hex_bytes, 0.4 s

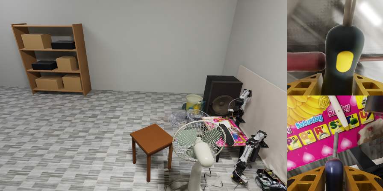R 1221 1234 1929, -10 99 14, 28 -11 95, 19. L 1019 1622 1240, 7 100 -6, -80 2 -60, 33. Camera 1640, 0 43 90, 100 0 0

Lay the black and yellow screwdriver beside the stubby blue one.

7265407AE82C8BA6C9FFF80A7E36378067FD820FFF
